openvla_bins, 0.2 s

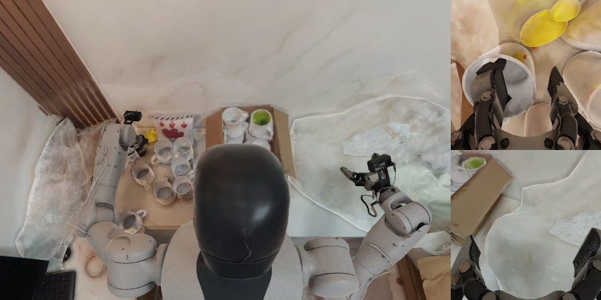R 462 38 1014, -37 -69 62, 92 -35 16, 121. L -378 -36 1286, 4 8 100, 100 8 -4, 49. Camera 1221, -1 -43 -90

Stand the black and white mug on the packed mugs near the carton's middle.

128 128 128 128 128 128 255 127 129 130 127 128 128 16
